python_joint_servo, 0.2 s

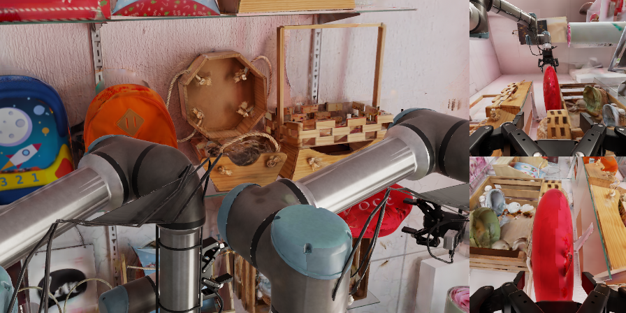R joints 12 -11 46 -40 -21 -88, 508 -796 -120, 84 53 -4, 0 8 100, 88. L joints 38 -6 101 -275 -110 -87, 429 -249 -117, 31 -95 1, 5 1 -100, 88. Camera -584 90 526, 89 -31 -34, -33 -95 0
right.servo_j([0.204, -0.199, 0.796, -0.701, -0.362, -1.539])
right.gripper.move(0.088)
left.servo_j([0.669, -0.106, 1.754, -4.803, -1.924, -1.520])
left.gripper.move(0.088)

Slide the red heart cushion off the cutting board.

right.servo_j([0.250, -0.230, 0.859, -0.781, -0.316, -1.496])
right.gripper.move(0.083)
